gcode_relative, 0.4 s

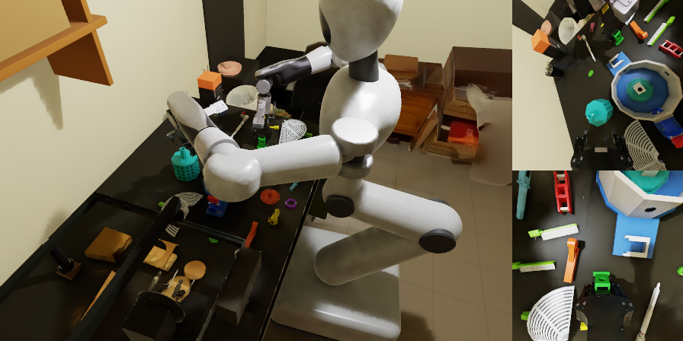R 360 -245 32, -3 26 -96, 99 11 -1, 30. L 557 54 196, 27 -41 -87, -76 46 -46, 57. Camera 44 879 976, 21 -69 -69, -96 -29 0

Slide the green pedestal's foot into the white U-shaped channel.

T1 G91 G1 X-0.7 Y0.8 Z30.5 A0.0 B0.0 C0.0 S0.0
T2 G91 G1 X0.0 Y0.0 Z0.0 A0.0 B0.0 C0.0 S57.7
